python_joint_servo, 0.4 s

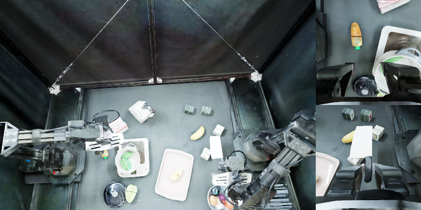R joints 48 -1 38 -28 89 150, -69 -272 114, 71 0 -70, -2 -100 -2, 14. L joints 8 -12 35 -1 74 -94, 20 227 134, -3 9 -100, 18 -98 -10, 45. Camera -175 1 1009, 42 -1 -91, -6 -100 -2
right.servo_j([0.835, -0.012, 0.660, -0.488, 1.559, 2.624])
right.gripper.move(0.014)
left.servo_j([0.138, -0.217, 0.602, -0.021, 1.287, -1.634])
left.gripper.move(0.045)

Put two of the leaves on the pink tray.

right.servo_j([0.835, -0.010, 0.660, -0.488, 1.560, 2.625])
right.gripper.move(0.000)
left.servo_j([0.084, -0.005, 0.358, -0.068, 1.406, -1.835])
left.gripper.move(0.046)
